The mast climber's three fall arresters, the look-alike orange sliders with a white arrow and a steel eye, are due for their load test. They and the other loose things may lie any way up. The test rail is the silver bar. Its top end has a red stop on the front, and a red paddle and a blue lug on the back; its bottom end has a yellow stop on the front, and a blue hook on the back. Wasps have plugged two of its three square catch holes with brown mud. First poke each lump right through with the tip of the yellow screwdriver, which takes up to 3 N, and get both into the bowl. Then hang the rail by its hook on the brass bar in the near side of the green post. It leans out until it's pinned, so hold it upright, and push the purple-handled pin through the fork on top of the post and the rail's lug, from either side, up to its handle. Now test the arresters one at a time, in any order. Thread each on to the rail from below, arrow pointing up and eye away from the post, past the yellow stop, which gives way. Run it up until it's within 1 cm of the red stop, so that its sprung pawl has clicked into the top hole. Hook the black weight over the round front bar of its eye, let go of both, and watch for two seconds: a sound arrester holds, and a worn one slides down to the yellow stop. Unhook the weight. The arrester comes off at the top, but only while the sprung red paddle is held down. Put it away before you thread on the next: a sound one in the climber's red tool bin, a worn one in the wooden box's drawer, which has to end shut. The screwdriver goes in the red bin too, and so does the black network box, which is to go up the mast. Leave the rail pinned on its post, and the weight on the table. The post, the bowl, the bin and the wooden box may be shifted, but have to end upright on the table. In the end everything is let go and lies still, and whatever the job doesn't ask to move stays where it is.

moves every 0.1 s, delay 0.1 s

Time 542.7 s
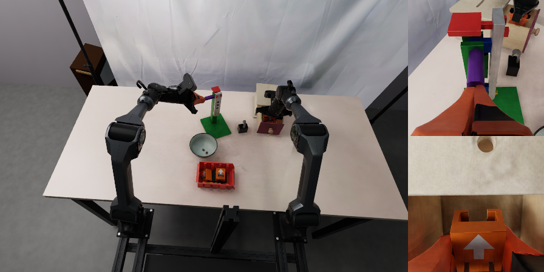C557 R584723418499599513600502491039 L503687417581550531536500407000

R503504496498501499511 L477500491
R502502498 L475497488
L481494490
L485491490501501499540
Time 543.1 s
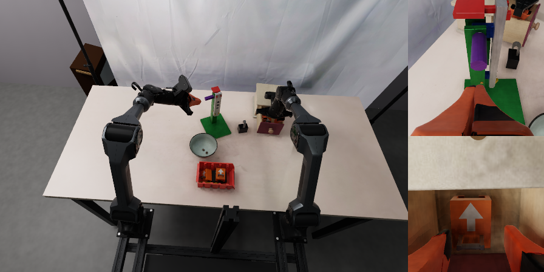C557 R585724417500599511600501490051 L497688416580551531537499407000

L487490490501501500540
L487490490501501500540
L487491491501501500528
L488493491500501500514
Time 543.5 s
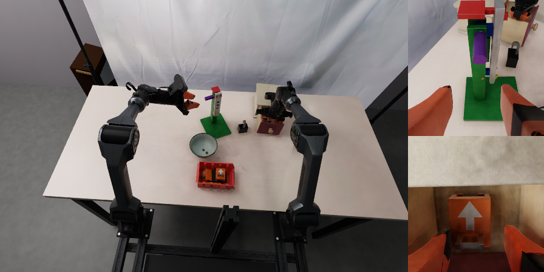C557 R585724416500599510599501490051 L494685415581550532537499407051

L491495492500502500505
L492496492
L491496491
L490495491
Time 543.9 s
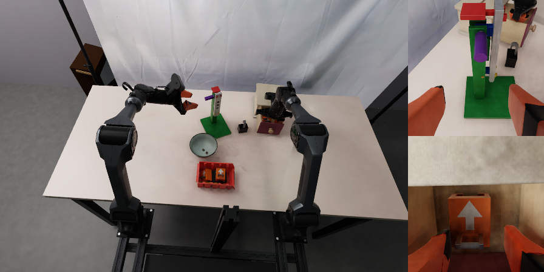C557 R585724416500599510599501490051 L491684414581549532537499407060

L491496492
L494497493
L496498493
L496499493
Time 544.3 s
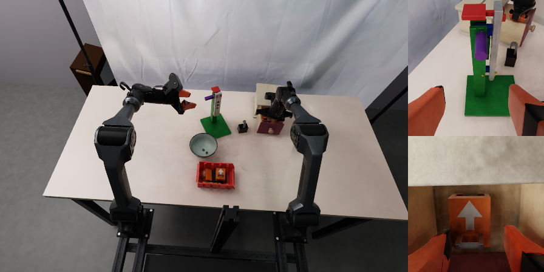C557 R585724416500599510599501490051 L490683413581549532537499407060

L496499493
L496499494
L497499495
L499500497
hold
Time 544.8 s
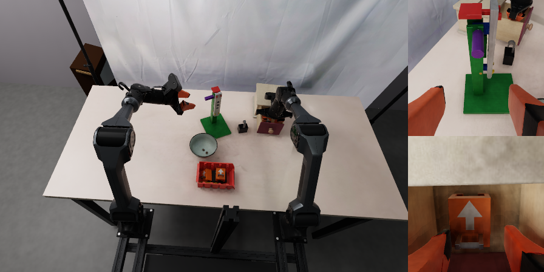C557 R585724416500599510599501490051 L489682412581549531536499407060

hold
hold
hold
R500482501504500501500
R500465501508500501500
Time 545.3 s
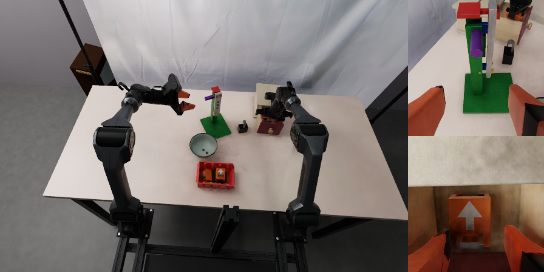C557 R585724416500599510599501490051 L489682412581549531536499407060

R499452499511499501500
R498448497512499501500
R495455484511499502500
R492463472510498503500
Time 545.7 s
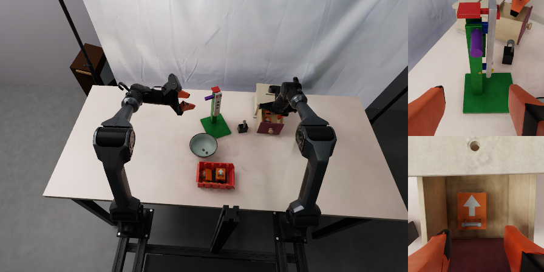C557 R585709415500598522599502490051 L489682412581549531536499407060

R490474465508497504492
R487480463508496504492
R487486469506497503500
R487491468507497504500
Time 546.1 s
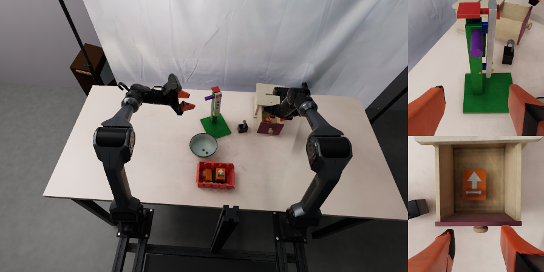C557 R583700403498595530600505492044 L489682412581549531536499407060

R486494466509496504500
R488496475507497504500
R485506490510497504500
R481515501514497505500
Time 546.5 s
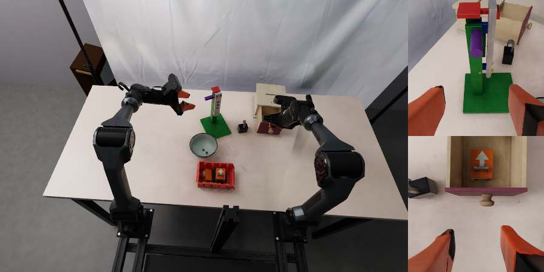C557 R580699393494593537600508494044 L489682412581549531536499407060

R480524508517498505500
R481526514520499504500
R488524515521501502500
R494523513521503500500
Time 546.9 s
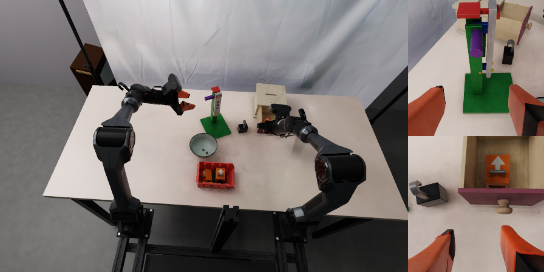C557 R575707394490584553599513498044 L489683412581549531536499407060

R502522506520505498500
R508519502519506496500
R507512501513504496500
R509507500511504495500
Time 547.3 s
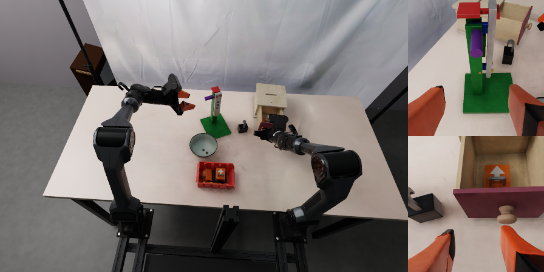C557 R576714395495571570599510496044 L489683412581549531536499407060

R509504498509503495500
R510505496508503495500
R508505496506503496500
R506505497505503496500
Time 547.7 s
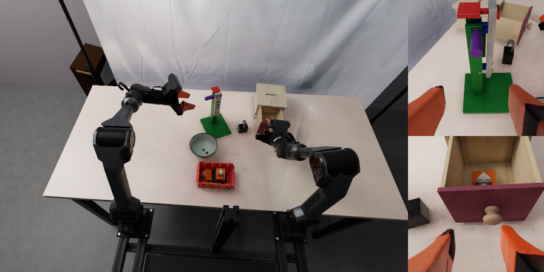C557 R579715394502563578600506493044 L489683412581549531536499407060

R506504497505503496500
R507504496504502496500
R508504495504502496500
R505504497502501497500
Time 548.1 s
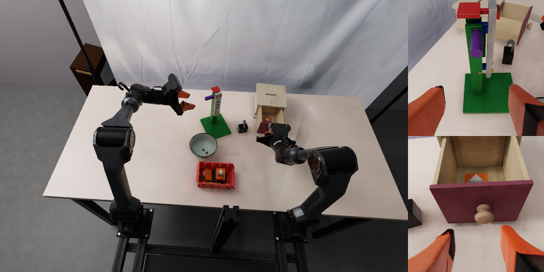C557 R581715393506558581600503490044 L489683412581549531536499407060

R502503499
R500503500
R500503500
R500503500
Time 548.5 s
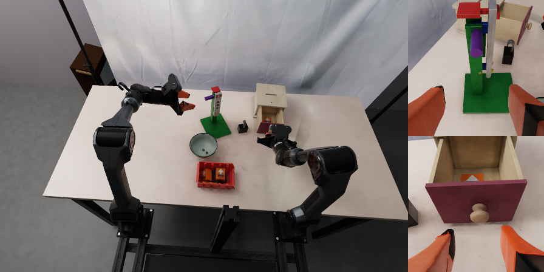C557 R582715392507557582600501490044 L489683412581549531536499407060

R500503499
R500503500
R500502500
hold
hold
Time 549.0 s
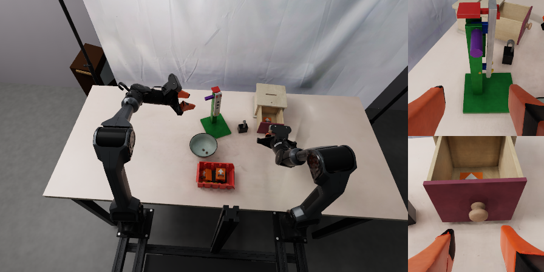C557 R582716392508557582600500490044 L489683412581549531536499407060

hold
R501509510
R501518521501501500500
R500520528
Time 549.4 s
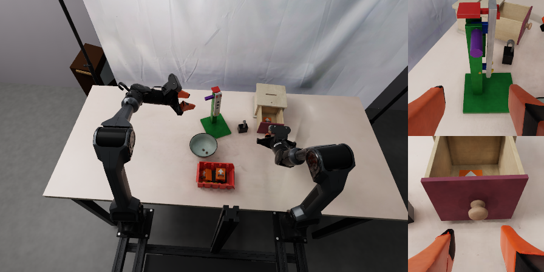C557 R582719393508558581599499490044 L489683412581549531536499407060

R501516530
R502509527
R502503524
R502499524
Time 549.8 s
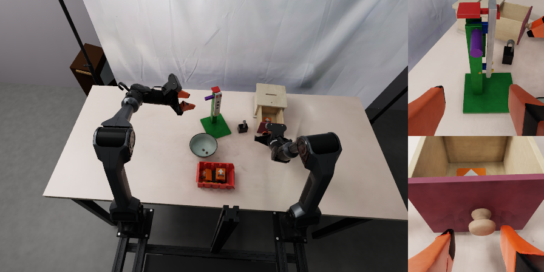C557 R583725401509558581599499489044 L489683412581549531536499407060

R502497526
R503498530
R503498533
R503498534
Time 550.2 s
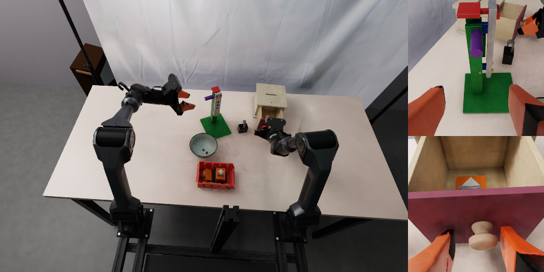C557 R584725410509556582599500488044 L489683412581549531536499407060

R503497533
R502498523
R502498520
R503498519
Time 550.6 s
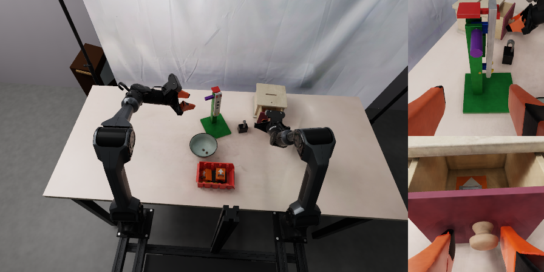C557 R585725419509556582599500489044 L489683412581549531536499407060

R503498519
R503498513
R503498511
R503498511
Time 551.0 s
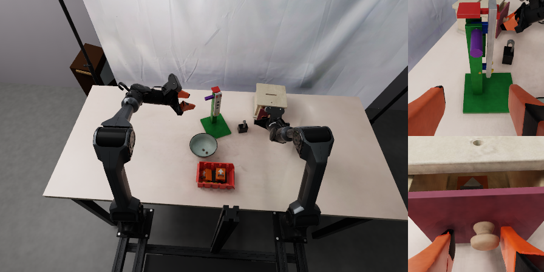C557 R585725424509557582599500489044 L489683412581549531536499407060

R503498511
R503498511
R503498511
R502498509
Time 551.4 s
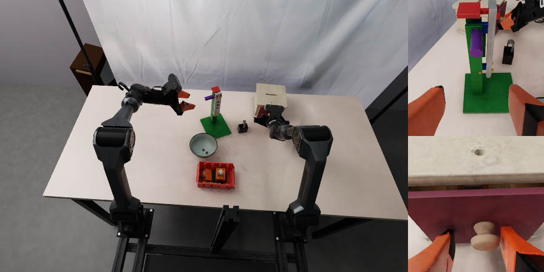C557 R585725427508557582599500490044 L489683412581549531536499407060

R502498507
R502498506
R502498505
R502498504
